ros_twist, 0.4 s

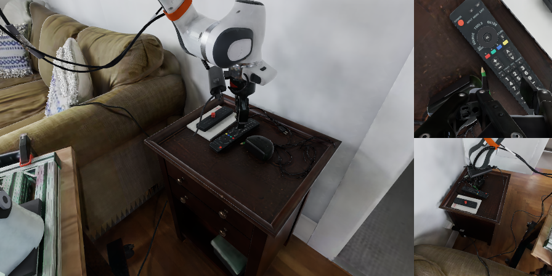R 630 143 79, 1 -1 -100, 42 91 -1, 44. Camera 274 -357 522, 32 69 -64, 89 -45 -3

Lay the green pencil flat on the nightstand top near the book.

twist: {linear: {x: 0.081, y: -0.057, z: -0.015}, angular: {x: 0.01, y: -0.02, z: 0.18}}
gripper: {position: 0.044}
